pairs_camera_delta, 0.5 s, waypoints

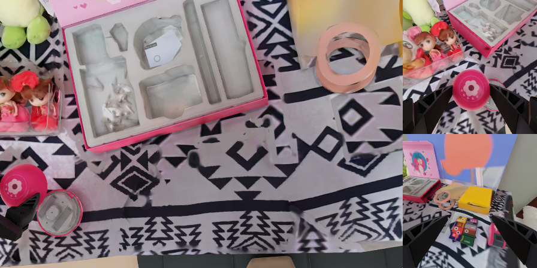R 463 -42 656, -32 -61 73, 88 -48 -2, 89. L -303 91 856, 34 -30 89, 88 43 -19, 73. Camera 904, -13 -16 -98

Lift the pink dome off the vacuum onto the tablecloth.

L: position x=-11 y=-12 z=+30 rotation rx=+0.1 ry=+0.3 rz=+0.1 grip=-5
